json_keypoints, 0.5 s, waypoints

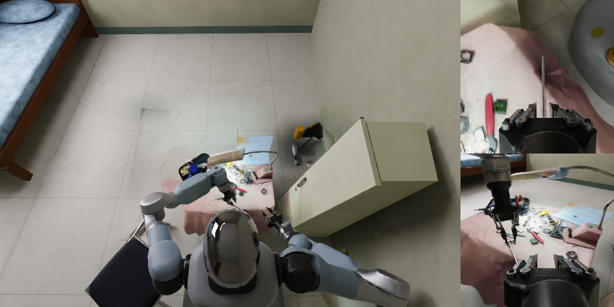R 341 -182 134, 74 41 -52, 51 -86 5, 31. L 416 -17 30, -19 -29 -94, -83 55 0, 24. Camera -83 -2 1435, 52 0 -85, -2 -100 -1
{"right": {"points": [252.0, -231.2, 197.2, 328.4, -160.1, 132.9, 354.3, -203.4, 135.6]}, "left": {"points": [438.5, 17.4, 142.4, 397.5, -4.7, 29.7, 433.9, -29.0, 29.7]}}

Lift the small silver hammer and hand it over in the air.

{"right": {"points": [252.1, -231.3, 197.3, 328.5, -160.2, 132.9, 354.2, -203.3, 135.6]}, "left": {"points": [435.6, 16.8, 128.3, 394.2, -5.2, 15.7, 430.9, -29.7, 15.6]}}
